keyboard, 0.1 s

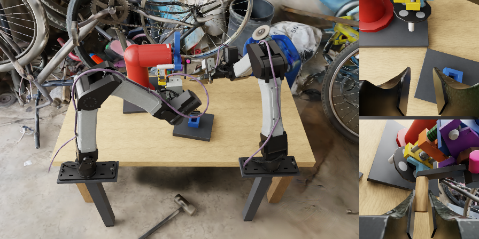R 59 867 1008, -99 16 0, -8 -55 83, 19. L -17 863 827, -4 40 91, 100 -6 7, 36. Camera 1402, 0 75 66, 100 0 0

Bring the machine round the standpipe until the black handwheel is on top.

R> x18 L> a2 w17 i2
